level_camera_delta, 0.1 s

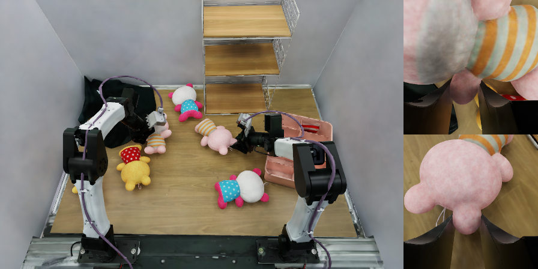R 116 851 501, -82 44 38, 43 2 90, 30. L -276 870 538, 32 94 11, 32 0 -95, 29. Camera 907, -2 84 54, 100 2 0

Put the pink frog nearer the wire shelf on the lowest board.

R501459485508519500490 L505475502501503499489
